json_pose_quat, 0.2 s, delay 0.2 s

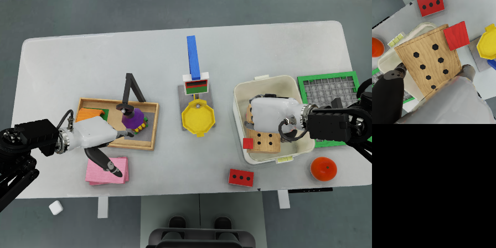R 381 -180 152, 18 -6 -98, 42 91 2, 82, tips 54 70 228, 61 175 217, 11 109 168, -6 123 161, -22 138 155. L 298 211 133, -34 -35 -87, 94 -16 -30, 91, tips -67 62 229, -74 178 214, -16 105 170, 1 120 164, 17 134 159. Camera 160 -10 869, 29 5 -96, 1 -100 -5
{"right": {"position": [0.381, -0.180, 0.152], "rotation": [0.096, 0.218, 0.971, -0.012], "gripper": 0.082, "thumb": [0.054, 0.070, 0.228], "index": [0.061, 0.175, 0.217], "middle": [0.011, 0.109, 0.168], "ring": [-0.006, 0.123, 0.161], "little": [-0.022, 0.138, 0.155]}, "left": {"position": [0.298, 0.211, 0.133], "rotation": [0.016, 0.718, 0.649, -0.251], "gripper": 0.091, "thumb": [-0.067, 0.062, 0.229], "index": [-0.074, 0.178, 0.214], "middle": [-0.016, 0.105, 0.170], "ring": [0.001, 0.120, 0.164], "little": [0.017, 0.134, 0.159]}}

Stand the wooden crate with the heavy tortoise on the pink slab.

{"right": {"position": [0.396, -0.195, 0.141], "rotation": [0.094, 0.203, 0.975, -0.015], "gripper": 0.065, "thumb": [0.054, 0.070, 0.227]}, "left": {"rotation": [0.017, 0.718, 0.649, -0.251], "gripper": 0.094, "thumb": [-0.066, 0.062, 0.229], "index": [-0.074, 0.177, 0.215]}}
